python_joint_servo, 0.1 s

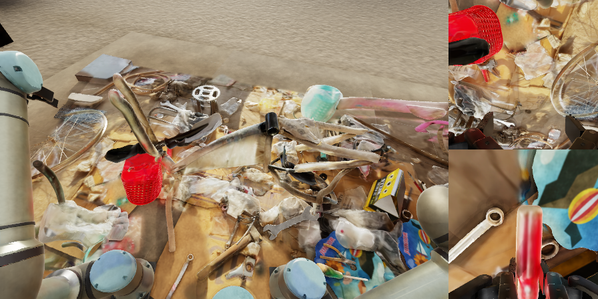R joints -155 -142 -50 -95 116 -98, 305 -981 99, 28 42 -86, -54 81 22, 29. L joints 110 -107 81 -90 -99 17, 378 529 564, 46 0 -89, -1 100 0, 88. Camera -121 -48 960, 65 2 -76, 4 -100 1
right.servo_j([-2.701, -2.485, -0.867, -1.658, 2.024, -1.718])
right.gripper.move(0.029)
left.servo_j([1.912, -1.874, 1.406, -1.570, -1.732, 0.305])
left.gripper.move(0.088)

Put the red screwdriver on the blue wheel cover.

right.servo_j([-2.760, -2.504, -0.822, -1.828, 2.038, -1.985])
right.gripper.move(0.000)
